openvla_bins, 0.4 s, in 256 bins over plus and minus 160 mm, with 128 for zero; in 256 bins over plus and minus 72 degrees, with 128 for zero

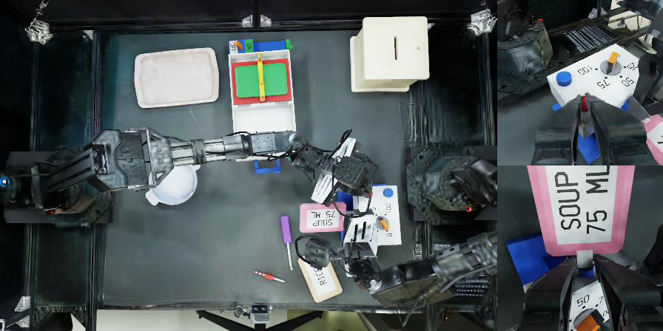R 228 121 752, 0 -41 91, -2 -91 -41, 15. L 259 59 728, 82 48 29, -49 87 -6, 0. Camera 871, -2 -7 -100

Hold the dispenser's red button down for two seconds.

128 128 128 128 128 128 0 128 128 128 128 128 128 0
